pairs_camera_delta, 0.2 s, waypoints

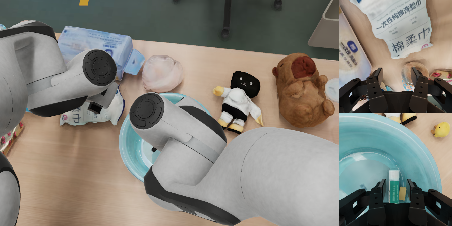R 46 94 962, 26 30 92, 65 64 -40, 36. L -278 -63 991, -46 6 89, -37 90 -25, 50. Camera 1020, 0 -27 -96

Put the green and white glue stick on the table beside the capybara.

R: position x=+2 y=+4 z=+17 rotation rx=+0.1 ry=-0.1 rz=+0.0 | L: position x=+1 y=-5 z=-24 rotation rx=-3.8 ry=+8.0 rz=-2.3
